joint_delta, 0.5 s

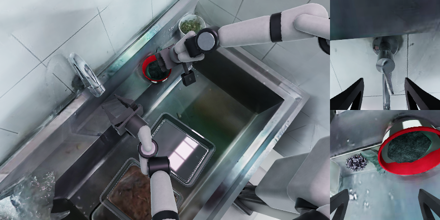R joints -101 11 -109 -62 -11 -14 -43, 564 -75 352, 44 -16 -88, 34 94 0, 82. L joints -67 56 -91 -98 -112 35 -42, 575 202 416, 100 -1 0, 1 100 7, 49. Camera 291 272 1086, 20 -23 -95, -75 -66 0

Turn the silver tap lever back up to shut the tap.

R500500500500500500500501 L502503499499493512497501
